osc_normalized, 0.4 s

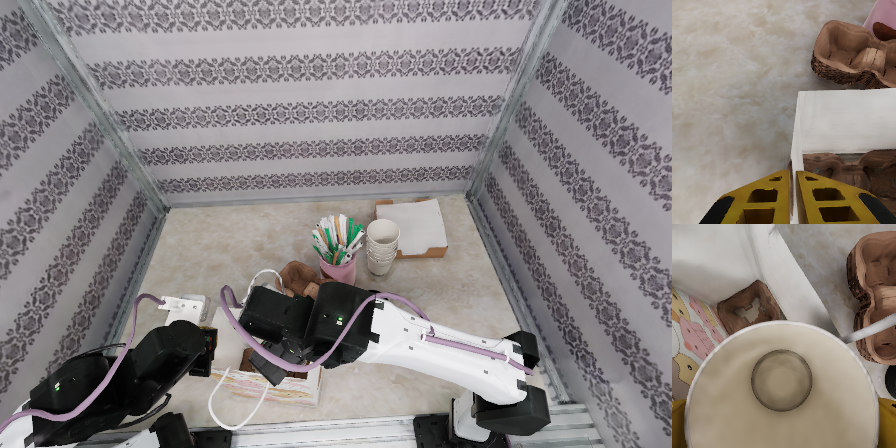R 136 49 288, 31 35 -89, 76 -65 1, 87. L 164 206 261, 69 -13 -71, -18 -98 0, 2. Camera -65 -38 849, 63 -2 -77, -5 -100 -2

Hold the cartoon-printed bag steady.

[0.000, -0.006, -0.001, 0.003, -0.003, 0.000, -0.83, 0.000, 0.000, 0.000, 0.000, 0.000, 0.000, 1.00]
